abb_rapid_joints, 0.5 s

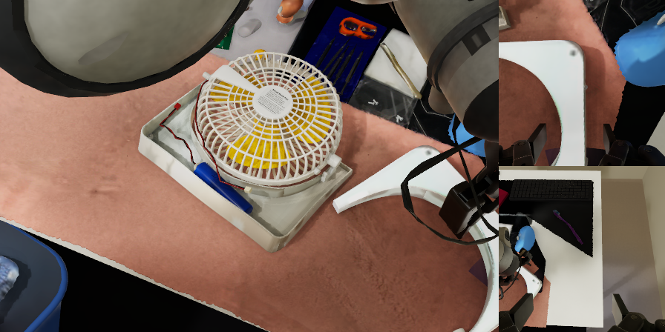R joints -7 -64 -6 -162 -1 126 -9, 348 -368 401, 47 -2 -88, -3 -100 0, 88. L joints -35 39 -10 -105 11 142 -105, 456 -138 30, 1 2 -100, 80 -60 -1, 66. Camera -3 0 737, 51 13 -85, 33 -94 5
T_ROB_R: MoveAbsJ [-7.0,-63.7,-6.1,-162.3,-1.2,125.8,-9.1], vmax, fine, tool0;
T_ROB_R: g_MoveTo 87.8;
T_ROB_L: MoveAbsJ [-34.6,38.6,-10.3,-105.2,11.2,142.1,-104.7], vmax, fine, tool0;
T_ROB_L: g_MoveTo 66.2;

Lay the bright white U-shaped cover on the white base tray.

T_ROB_L: MoveAbsJ [-34.7,39.0,-10.4,-104.8,9.8,142.8,-104.5], vmax, fine, tool0;
T_ROB_L: g_MoveTo 65.6;
